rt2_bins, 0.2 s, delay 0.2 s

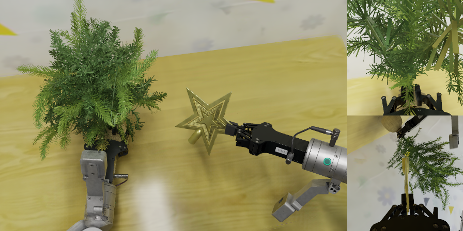R 377 -113 215, 55 82 -18, -59 53 61, 5. L 474 123 97, 98 -19 -5, -19 -98 0, 17. Camera 116 41 893, 41 -7 -91, -17 -99 0

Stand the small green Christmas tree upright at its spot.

0 134 135 139 124 122 132 255 127 138 128 128 128 138 255
